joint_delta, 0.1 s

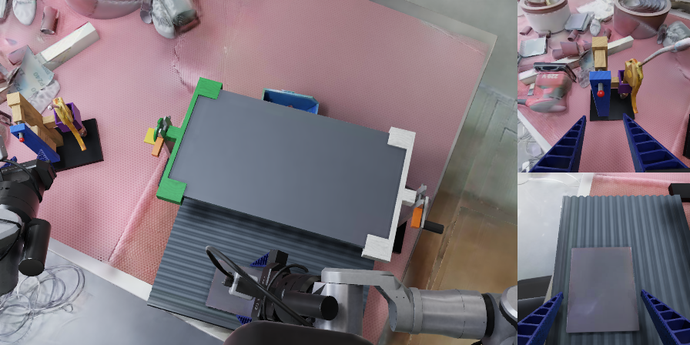R joints -55 -46 76 -128 -43 53 -76, 223 53 84, 8 61 -79, 99 -13 0, 102. L joints -70 112 -100 -125 7 42 -27, 407 503 216, 75 33 -58, 40 -92 0, 50. Camera 137 17 1105, 31 4 -95, 13 -99 0

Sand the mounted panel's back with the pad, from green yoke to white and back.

R509503508515509488492501 L500500500500500500500501
